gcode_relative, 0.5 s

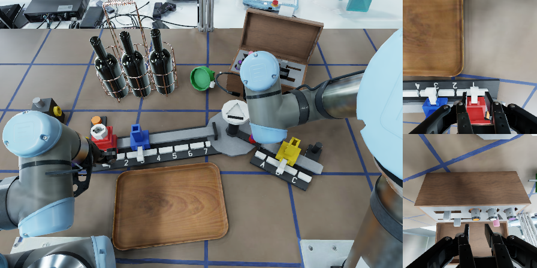R 598 -185 159, 73 -27 -63, 35 94 -1, 32. L 308 294 80, 31 5 -95, -17 99 0, 36. Camera 4 6 702, 54 1 -84, 1 -100 -1

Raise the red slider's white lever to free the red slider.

T1 G91 G1 X0.0 Y0.0 Z0.0 A0.0 B0.0 C0.0 S31.7
T2 G91 G1 X10.8 Y1.0 Z-33.4 A-0.1 B0.1 C0.1 S35.5
